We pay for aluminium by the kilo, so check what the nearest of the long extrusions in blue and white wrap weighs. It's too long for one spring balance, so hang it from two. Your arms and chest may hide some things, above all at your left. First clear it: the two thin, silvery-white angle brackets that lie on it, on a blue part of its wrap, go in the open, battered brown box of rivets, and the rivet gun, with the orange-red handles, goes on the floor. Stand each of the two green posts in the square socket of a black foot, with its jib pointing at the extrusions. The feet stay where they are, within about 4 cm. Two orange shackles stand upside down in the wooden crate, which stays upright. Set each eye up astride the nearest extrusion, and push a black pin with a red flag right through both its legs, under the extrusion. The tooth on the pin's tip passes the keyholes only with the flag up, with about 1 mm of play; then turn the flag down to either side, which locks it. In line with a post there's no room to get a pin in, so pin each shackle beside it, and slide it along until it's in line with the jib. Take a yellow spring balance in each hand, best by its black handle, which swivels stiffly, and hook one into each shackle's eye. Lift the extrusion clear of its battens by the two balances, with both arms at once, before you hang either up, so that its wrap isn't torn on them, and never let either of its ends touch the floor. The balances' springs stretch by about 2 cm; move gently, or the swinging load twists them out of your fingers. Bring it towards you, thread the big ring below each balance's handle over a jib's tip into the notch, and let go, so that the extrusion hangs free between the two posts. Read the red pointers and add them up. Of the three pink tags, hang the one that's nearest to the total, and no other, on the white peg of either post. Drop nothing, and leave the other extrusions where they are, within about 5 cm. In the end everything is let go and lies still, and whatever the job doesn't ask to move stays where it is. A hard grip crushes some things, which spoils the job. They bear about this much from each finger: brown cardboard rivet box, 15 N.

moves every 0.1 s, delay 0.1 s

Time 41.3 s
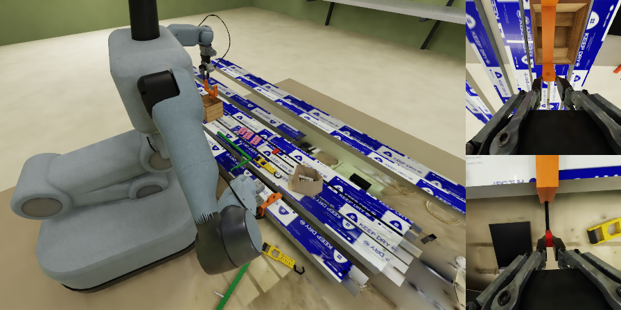C545 R520722372512599509562499421012e495594292 L453658602491599511422500437026e391569538

R517499510e513502508 L501501497
R514499509e515499508 L502498499
R513499507 L501498500
R513500508 L500498500
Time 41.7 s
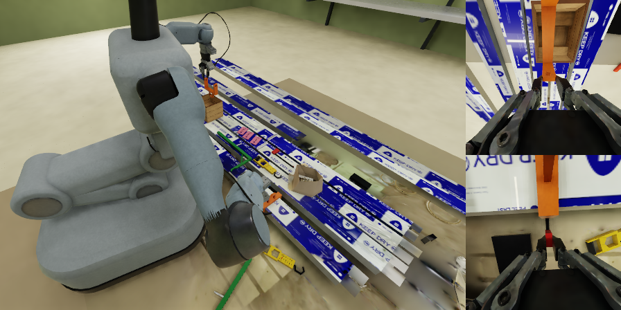C545 R527722377513599509561499421012e499596296 L453657602491599511422500438026e391567539

R513500509 L500498500e500492501
R514499510e514500508 Le500491502
R510498506e512497506 L499498501
R506499502 L501500500
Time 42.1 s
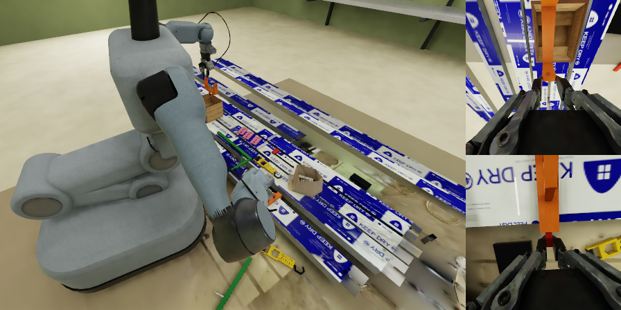C545 R531722380513599509561499421012e502597298 L453656602491599511422500438026e391566539

hold
hold
hold
hold
